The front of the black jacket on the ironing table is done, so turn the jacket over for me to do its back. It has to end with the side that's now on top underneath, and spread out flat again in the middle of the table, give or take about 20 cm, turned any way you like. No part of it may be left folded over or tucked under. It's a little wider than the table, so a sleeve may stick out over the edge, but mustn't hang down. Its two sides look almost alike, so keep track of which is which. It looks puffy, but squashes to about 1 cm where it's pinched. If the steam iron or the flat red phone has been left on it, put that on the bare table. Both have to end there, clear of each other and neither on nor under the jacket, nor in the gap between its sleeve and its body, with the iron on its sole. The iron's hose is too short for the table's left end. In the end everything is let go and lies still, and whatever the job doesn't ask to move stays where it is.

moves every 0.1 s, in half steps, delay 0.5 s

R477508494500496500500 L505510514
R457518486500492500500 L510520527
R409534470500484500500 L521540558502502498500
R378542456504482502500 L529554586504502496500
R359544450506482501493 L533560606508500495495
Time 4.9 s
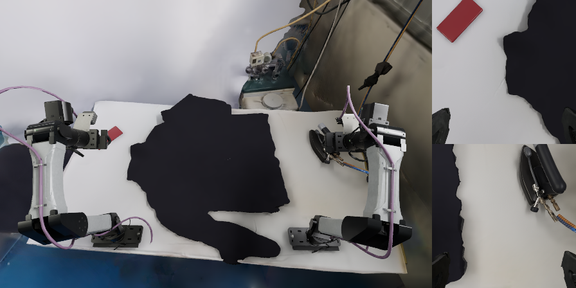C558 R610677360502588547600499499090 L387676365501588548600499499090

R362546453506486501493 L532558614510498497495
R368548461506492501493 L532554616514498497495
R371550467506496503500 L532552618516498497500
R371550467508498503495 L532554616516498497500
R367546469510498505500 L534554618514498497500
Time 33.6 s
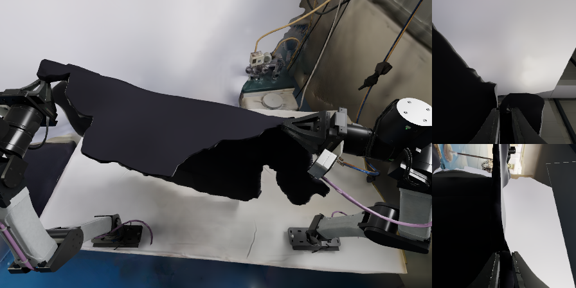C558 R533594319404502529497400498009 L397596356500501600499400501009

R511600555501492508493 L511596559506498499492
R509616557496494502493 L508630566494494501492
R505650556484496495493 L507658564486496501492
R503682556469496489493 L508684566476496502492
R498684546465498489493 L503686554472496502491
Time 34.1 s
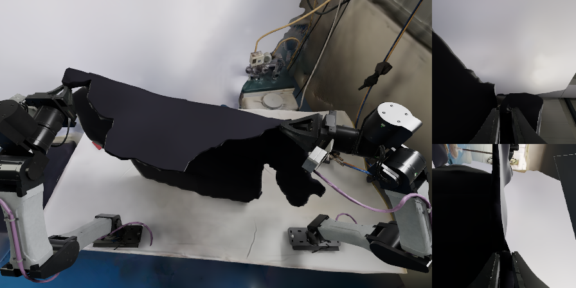C558 R537607328405500530499400498009 L401608365503500600500400500009

R504624522490500499493 L505632530490498501492
R501576490504498504493 L502576500
R499548470513496507493 L502548480514502497492
R494530452512498505493 L497532462512502497492
R489524441510498505493 L492530453508500497492
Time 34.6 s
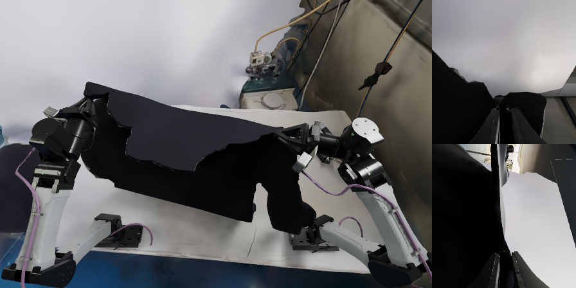C558 R539636341405503530498400503009 L402638376501506600500400506009

R481504421508500503493 L484512431
R478492406506502503493 L479502413
R475484396 L476498404496500498492
R475486396 L478504402490500499492
R483490421494506497493 L481506421486500501492
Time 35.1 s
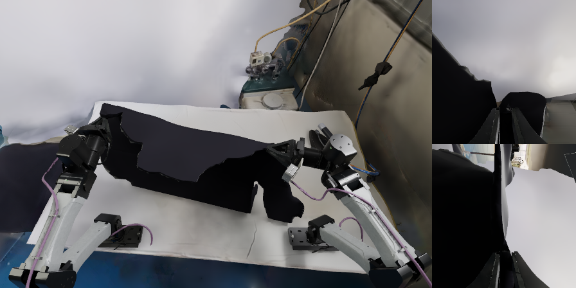C558 R538653337404503528498400504009 L401654373500504600501400504009

R489488445494508495493 L489506439486502501492
R502482474498510498493 L499506462488506501492
R509478487500506500493 L506504477492506501492
R512480497 L511500489494506501492
R512478497 L509496491
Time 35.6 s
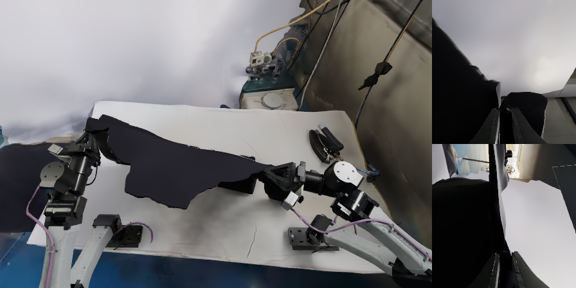C558 R531650315403499526500400499009 L395649352498497600499400497009

R512476495 L507492491
R510476495 L505490492
R510478495 L505492492
R508484495 L504496496
R506492498 L504502500
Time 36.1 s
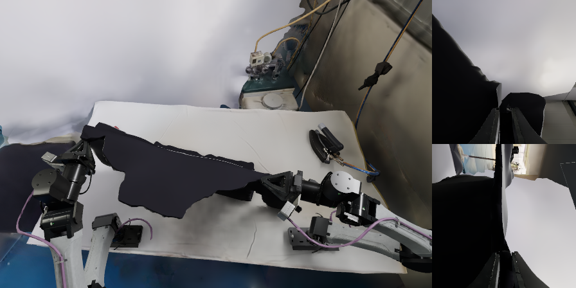C558 R531651313404502528498400500009 L394651350498501600499400501009

R504494498 L504506502
R502492498 L502506502
R500494500 L500504502
R500494500 L500504502
R500494500 L500504502
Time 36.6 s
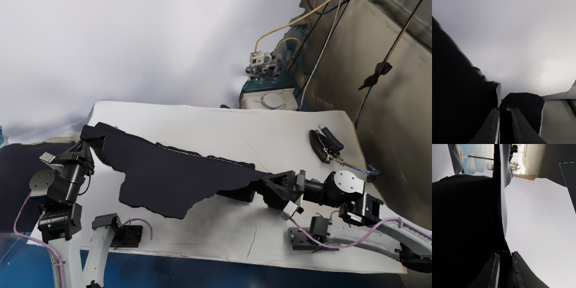C558 R532649312404501528498400500009 L395649348499501600500400501009

R500494500 L500504502
R500494500
R500494500
R500494500
R500496500
R500496500
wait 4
R503482512 L503488512
R506468522 L506476524
R512436541 L510438543
R515416555 L511404553
R515390557 L511366555508496499492
R512378549498492500493 L510348549510498499492
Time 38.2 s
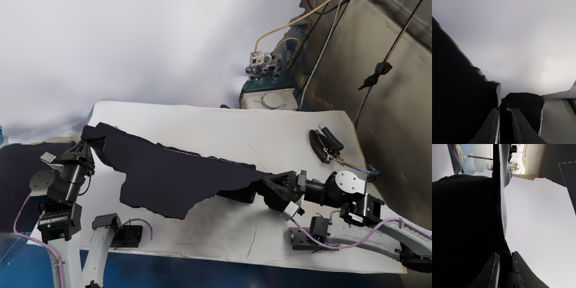C558 R532648312404501528499400500009 L395650349500502600499400502009

R509372531498490498493 L509342531510498499492
R506378518494490497493 L505346516506498499492
R502394504491492493493 L500366498
R500412498489494493493 L495384488
R496450496485496489493 L494420482
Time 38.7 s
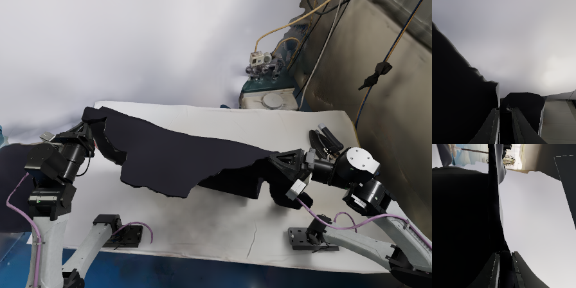C558 R535624325405497531502400497009 L399629363501504600499400504009

R496480496483496487493 L494444476
R496518500481498488493 L492478479
R495544506481498488493 L493502491
R496570524483498489493 L497534512
R501582540487498491493 L502546528
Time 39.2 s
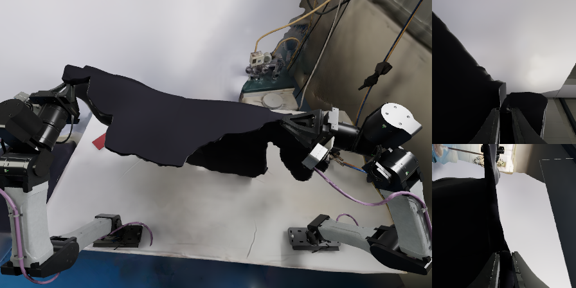C558 R536597328405493530505400492009 L400604367502502600499400502009

R510590569489498493493 L509550555506496501492
R516582589496496496493 L514536575514496501492
R520584621494496497493 L519544607512496501492
R526582638496494498493 L527542628510496499492
R531570652498492498493 L534524646514498499492
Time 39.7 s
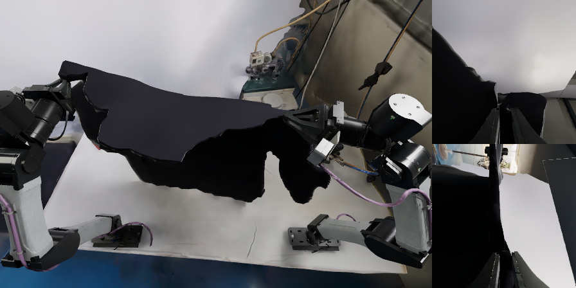C558 R537601329405499530500400499009 L401608367503509600499400509009

R536562660498494498493 L541510651516500499492
R537546651498494500493 L542490643518500498492
R538532639 L543474633520502498492
R536508613 L539444609524502498492
R532492594 L536428589526502496492
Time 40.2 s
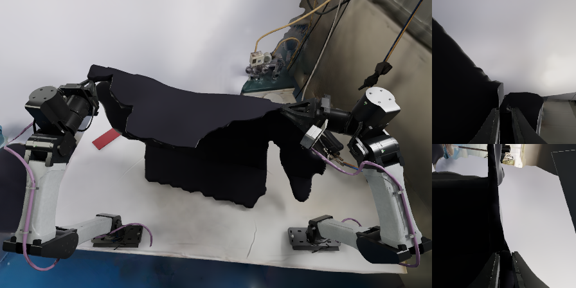C558 R542614352405500531500400500009 L406623389503511599500401511009

R525488564 L529426558524502496492
R520494546 L523436536520502498492
R514508525490500499493 L515454513514500499492
R511516513486500499493 L510466501510500499492
R509522507482502500493 L508472495508500499492
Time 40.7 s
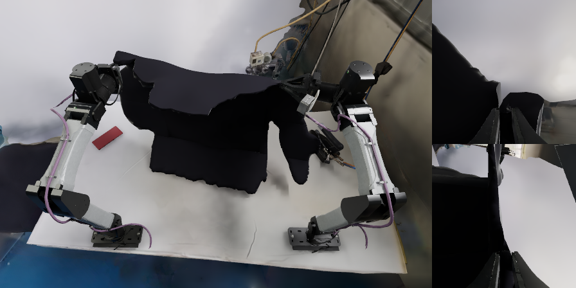C558 R549619382404500529500400499009 L413629420504512599501401512009

R507526507482502500493 L507474493508500499492
R507526509482502500493 L508478495508500499492
R507526509482502500493 L508478495508500499492
R507526507482502500493 L506478496506500499492
R503524508484502499493 L504480496506500499492
